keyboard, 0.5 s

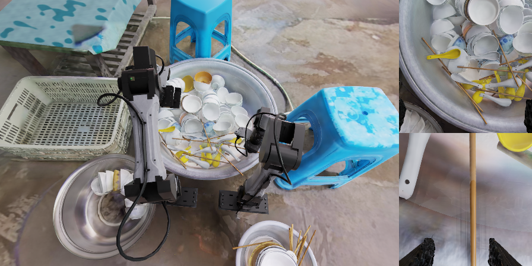R 273 862 357, 1 100 -6, 55 4 84, 44. L -120 533 403, 5 88 48, 100 -2 -8, 94. Camera 1101, 1 89 45, 100 -2 0

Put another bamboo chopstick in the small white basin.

R> d1 f28 x1
